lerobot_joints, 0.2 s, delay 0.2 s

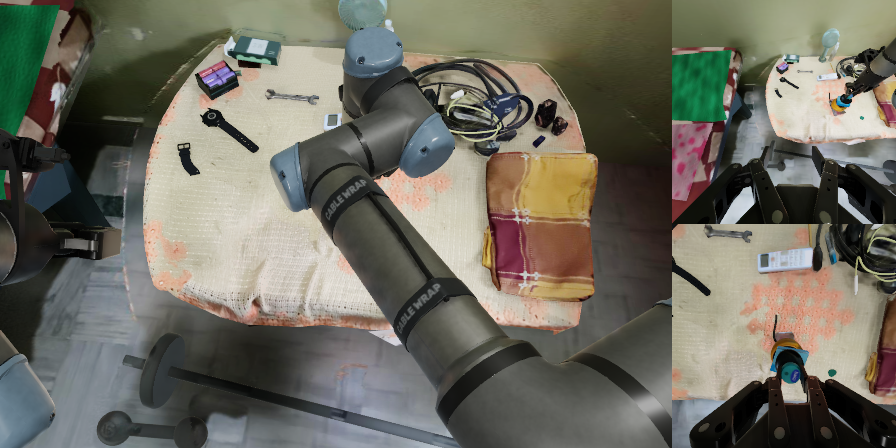R joints -57 -119 -78 -73 90 29, 641 9 154, 0 0 -100, 7 -100 0, 31. L joints -44 -54 -109 -85 71 43, 376 322 421, 48 2 -88, 0 -100 -2, 68. Camera 149 11 948, 45 4 -89, 9 -100 0
{"right_j1.pos": -57.1, "right_j2.pos": -118.7, "right_j3.pos": -78.2, "right_j4.pos": -73.2, "right_j5.pos": 90.3, "right_j6.pos": 28.8, "right_grip.pos": 36, "left_j1.pos": -44.0, "left_j2.pos": -53.9, "left_j3.pos": -109.4, "left_j4.pos": -85.2, "left_j5.pos": 70.6, "left_j6.pos": 42.6, "left_grip.pos": 78}

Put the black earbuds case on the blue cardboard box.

{"right_j1.pos": -57.0, "right_j2.pos": -119.0, "right_j3.pos": -79.2, "right_j4.pos": -71.9, "right_j5.pos": 90.3, "right_j6.pos": 28.8, "right_grip.pos": 0, "left_j1.pos": -44.0, "left_j2.pos": -53.9, "left_j3.pos": -109.4, "left_j4.pos": -85.2, "left_j5.pos": 70.6, "left_j6.pos": 42.6, "left_grip.pos": 77}
